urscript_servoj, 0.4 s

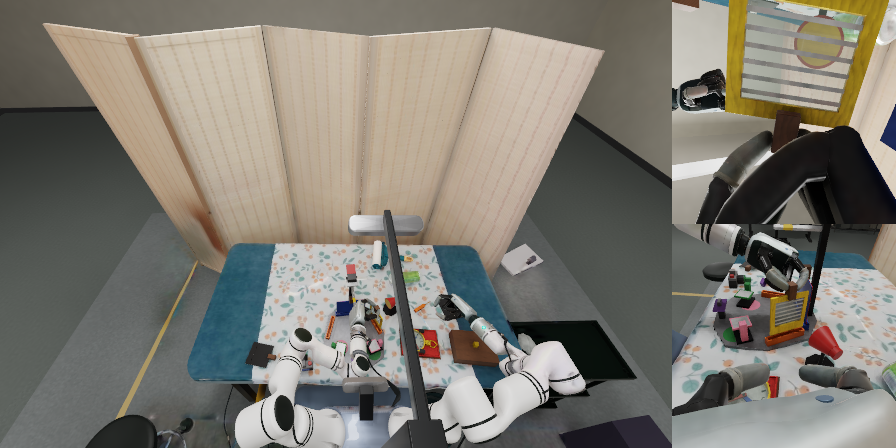R joints 21 -63 10 -75 -100 56 64, 396 -329 186, 8 90 -42, 100 -6 6, 26, tips 2 95 115, -11 121 143, -15 84 77, -31 79 71, -50 84 67. L joints -78 -122 -30 -83 9 90 4, 427 -97 150, 42 -91 1, 89 42 -17, 17, tips 24 97 118, 49 113 137, 39 79 81, 55 75 68, 71 79 61. Camera -112 74 1216, 70 -1 -72, -2 -100 -1
servoj([0.3654, -1.1050, 0.1718, -1.3136, -1.7473, 0.9802, 1.1092]) # right
rq_move(192) # right
set_thumb([0.002, 0.095, 0.115]) # right
set_index([-0.011, 0.121, 0.143]) # right
set_middle([-0.015, 0.084, 0.077]) # right
set_ring([-0.031, 0.079, 0.071]) # right
set_little([-0.050, 0.084, 0.067]) # right
servoj([-1.3571, -2.1226, -0.5237, -1.4535, 0.1561, 1.5640, 0.0712]) # left
rq_move(214) # left
set_thumb([0.024, 0.097, 0.118]) # left
set_index([0.049, 0.113, 0.137]) # left
set_middle([0.039, 0.079, 0.081]) # left
set_ring([0.055, 0.075, 0.068]) # left
set_little([0.071, 0.079, 0.061]) # left

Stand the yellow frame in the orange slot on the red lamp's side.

rq_move(178) # right
servoj([-1.3602, -2.1203, -0.5254, -1.4563, 0.1509, 1.5593, 0.0792]) # left
rq_move(255) # left
